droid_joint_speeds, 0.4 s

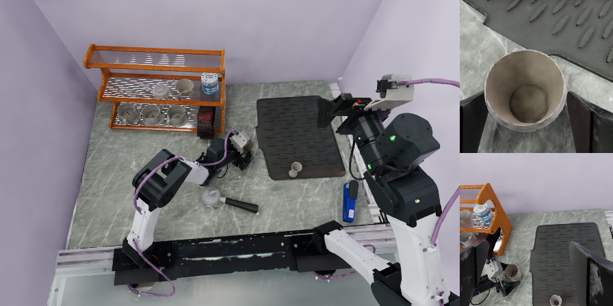R joints 17 53 89 -39 13 10, 257 -260 486, 100 6 -4, 5 -98 -17, 87. L joints -42 126 58 48 12 6, 380 -80 29, 55 -78 -31, -82 -57 -1, 81. Camera -100 17 957, 45 -3 -89, -7 -100 0

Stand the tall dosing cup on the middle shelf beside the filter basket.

[0.00, 0.00, 0.00, 0.00, 0.00, 0.00, 0.00, 0.00, 0.00, 0.00, 0.00, 0.00, 0.00, 0.09]
